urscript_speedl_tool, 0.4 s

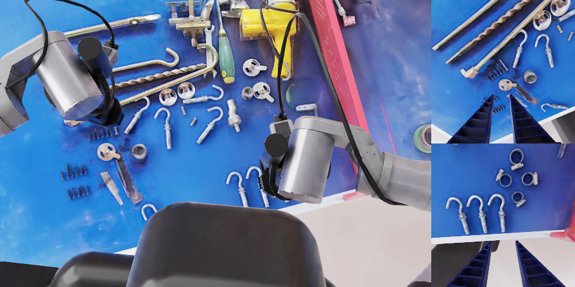R 148 1074 79, 0 100 -1, 98 0 21, 39. L -228 1036 208, 0 100 0, 94 0 -34, 27. Camera 1162, 0 99 15, 100 0 0

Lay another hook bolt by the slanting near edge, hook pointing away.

speedl(in_tool([0.003, 0.067, -0.113, 0.01, 0.00, 0.11]), a=5) # right
rq_move(157) # right
speedl(in_tool([0.034, 0.036, 0.053, -0.01, -0.02, 0.20]), a=5) # left
rq_move(190) # left
